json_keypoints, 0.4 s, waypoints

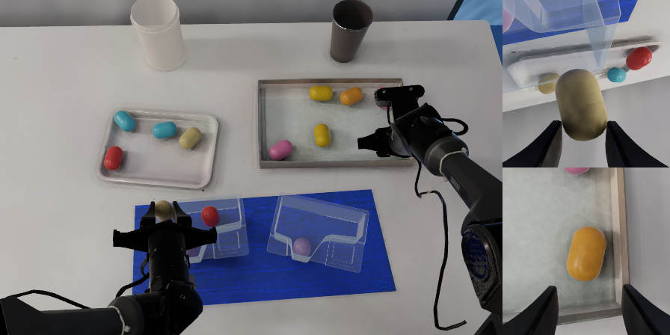R 426 -282 69, 37 -19 -91, -2 -98 19, 45. L 272 162 113, 83 22 -51, -10 96 25, 31. Camera 9 1 855, 42 1 -91, 0 -100 -1
{"right": {"points": [382.0, -259.9, 178.0, 427.0, -250.6, 62.5, 425.9, -314.1, 75.2]}, "left": {"points": [172.1, 135.8, 174.5, 269.1, 186.7, 119.3, 274.2, 137.5, 106.5]}}

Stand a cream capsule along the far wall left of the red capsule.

{"right": {"points": [390.8, -267.7, 179.4, 440.3, -254.7, 66.0, 434.3, -319.5, 75.0]}, "left": {"points": [172.9, 137.8, 176.7, 271.5, 187.7, 124.5, 276.5, 142.8, 111.9]}}
